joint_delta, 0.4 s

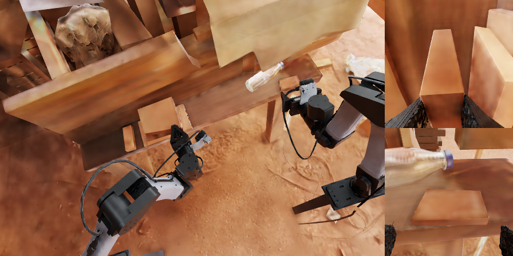R joints 14 115 19 75 18 4, 388 -402 24, 94 -10 -32, -8 -99 6, 91. L joints -62 144 72 70 -68 88, 378 72 53, 99 11 -2, -2 -2 -100, 29. Camera -11 10 839, 43 0 -90, -28 -95 -13

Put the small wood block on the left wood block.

R491527514515491497501 L497499493473497482471
